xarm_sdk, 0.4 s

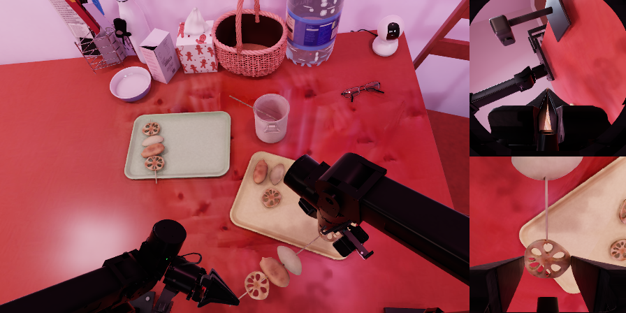R 193 -127 137, 6 -10 -99, 79 61 -1, 54. L 50 62 102, -33 -89 -30, 38 17 -91, 1. Camera 2 -4 778, 48 11 -87, 7 -99 -9
right.set_servo_cartesian([193.1, -126.7, 137.3, -179.3, 6.7, 127.5])
right.set_gripper_position(524)
left.set_servo_cartesian([49.9, 61.7, 101.8, -108.5, 16.8, 154.1])
left.set_gripper_position(13)

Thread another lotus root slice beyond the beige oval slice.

right.set_servo_cartesian([188.9, -121.0, 136.4, -179.3, 6.6, 127.2])
right.set_gripper_position(486)
left.set_servo_cartesian([49.8, 61.7, 101.7, -108.5, 16.9, 154.0])
left.set_gripper_position(0)
